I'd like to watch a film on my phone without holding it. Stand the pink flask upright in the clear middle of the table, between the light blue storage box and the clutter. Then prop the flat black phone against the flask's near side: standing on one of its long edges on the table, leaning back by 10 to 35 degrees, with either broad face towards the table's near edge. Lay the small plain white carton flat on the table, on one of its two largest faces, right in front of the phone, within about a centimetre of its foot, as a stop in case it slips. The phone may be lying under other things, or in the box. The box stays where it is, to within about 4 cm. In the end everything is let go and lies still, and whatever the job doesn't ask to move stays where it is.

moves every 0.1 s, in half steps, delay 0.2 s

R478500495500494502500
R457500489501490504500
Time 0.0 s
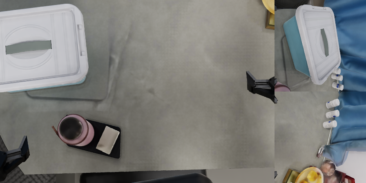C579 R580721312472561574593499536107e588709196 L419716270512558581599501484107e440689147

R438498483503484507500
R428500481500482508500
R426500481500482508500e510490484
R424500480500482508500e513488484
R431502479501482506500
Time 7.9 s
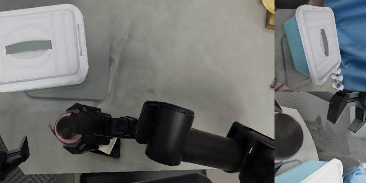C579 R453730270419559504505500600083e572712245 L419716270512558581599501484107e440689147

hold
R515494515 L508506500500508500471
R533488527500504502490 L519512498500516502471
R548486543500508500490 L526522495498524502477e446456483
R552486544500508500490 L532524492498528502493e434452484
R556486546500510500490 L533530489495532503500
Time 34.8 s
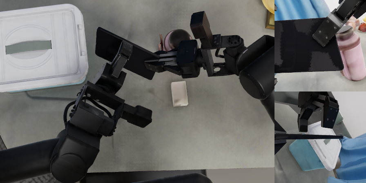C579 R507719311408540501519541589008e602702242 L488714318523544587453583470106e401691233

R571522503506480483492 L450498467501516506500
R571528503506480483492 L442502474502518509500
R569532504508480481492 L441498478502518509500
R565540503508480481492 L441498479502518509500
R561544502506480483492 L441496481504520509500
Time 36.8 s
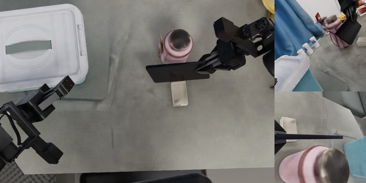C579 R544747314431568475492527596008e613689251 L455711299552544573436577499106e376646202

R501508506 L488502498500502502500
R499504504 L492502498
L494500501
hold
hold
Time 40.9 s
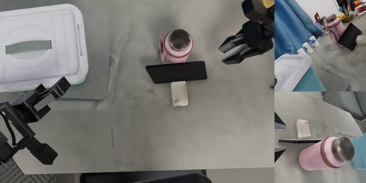C579 R561740321432567470491533594033e614684256 L453711299553545572435576501106e376645201

hold
hold
hold
hold
hold
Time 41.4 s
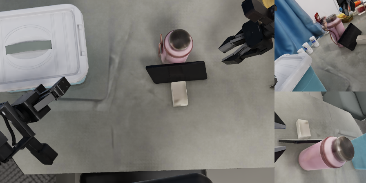C579 R561740321432567470491533594033e614684256 L453711299553545572435576501106e376645201

done
